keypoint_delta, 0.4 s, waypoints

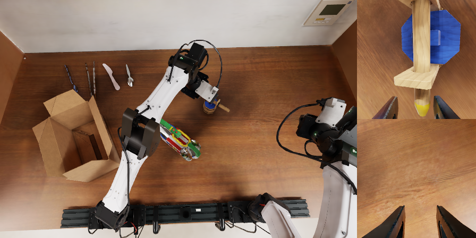R 426 587 228, 20 71 67, 96 1 -29, 30. L 97 706 398, 39 91 11, -56 33 -76, 33. Camera 793, 0 93 36, 100 0 0

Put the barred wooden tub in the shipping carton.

R500500500496500501505500498 L506505497496502492501500500
